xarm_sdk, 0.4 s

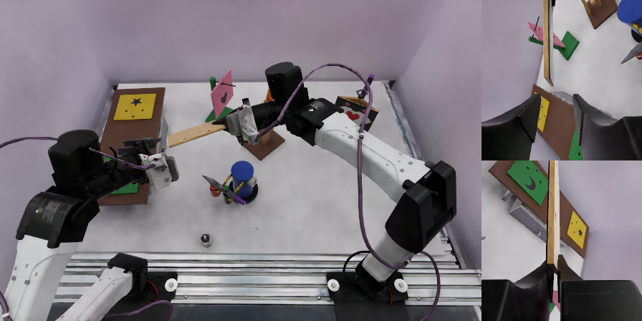R 308 80 305, -8 96 -26, 57 25 78, 5. L 232 202 313, 70 -62 -35, -61 -26 -74, 39. Camera -133 7 827, 54 2 -84, 1 -100 -3
right.set_servo_cartesian([308.1, 79.9, 304.9, 108.3, -35.0, 173.9])
right.set_gripper_position(48)
left.set_servo_cartesian([231.9, 201.9, 313.3, -115.4, -34.5, -116.8])
left.set_gripper_position(379)

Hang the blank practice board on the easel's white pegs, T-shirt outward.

right.set_servo_cartesian([307.4, 76.6, 290.7, 110.3, -38.4, 173.3])
right.set_gripper_position(0)
left.set_servo_cartesian([236.8, 201.9, 307.5, -116.2, -35.5, -115.3])
left.set_gripper_position(369)
